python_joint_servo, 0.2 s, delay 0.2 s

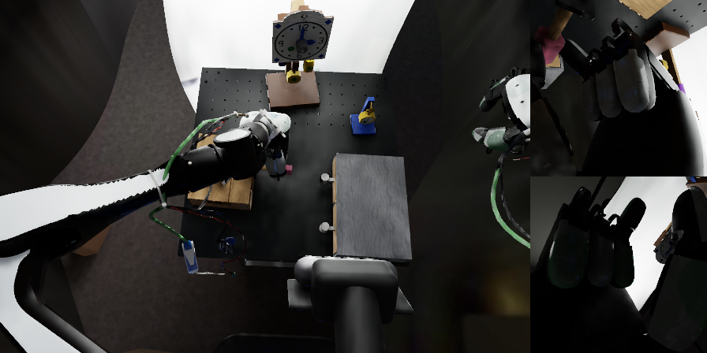R joints -3 -25 41 98 27 -160, 462 -284 231, 39 52 -76, -92 18 -34, 29, tips 40 99 69, 43 47 77, 23 76 1, 39 72 -12, 53 71 -25. L joints 15 -67 55 50 42 -19, 411 64 77, -28 -67 -69, 94 -6 -33, 16, tips 34 -94 74, 36 -55 81, 15 -76 10, 30 -76 -4, 44 -76 -15. Camera 114 81 784, 36 2 -93, 6 -100 0
right.servo_j([-0.053, -0.433, 0.712, 1.702, 0.464, -2.794])
right.gripper.move(0.029)
right.move_thumb(0.040, 0.099, 0.069)
right.move_index(0.043, 0.047, 0.077)
right.move_middle(0.023, 0.076, 0.001)
right.move_ring(0.039, 0.072, -0.012)
right.move_little(0.053, 0.071, -0.025)
left.servo_j([0.266, -1.171, 0.959, 0.868, 0.741, -0.340])
left.gripper.move(0.016)
left.move_thumb(0.034, -0.094, 0.074)
left.move_index(0.036, -0.055, 0.081)
left.move_middle(0.015, -0.076, 0.010)
left.move_ring(0.030, -0.076, -0.004)
left.move_little(0.044, -0.076, -0.015)

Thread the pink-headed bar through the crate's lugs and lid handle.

right.servo_j([-0.055, -0.429, 0.713, 1.697, 0.465, -2.788])
right.gripper.move(0.035)
right.move_thumb(0.040, 0.098, 0.068)
left.servo_j([0.272, -1.168, 0.960, 0.869, 0.740, -0.338])
left.gripper.move(0.000)
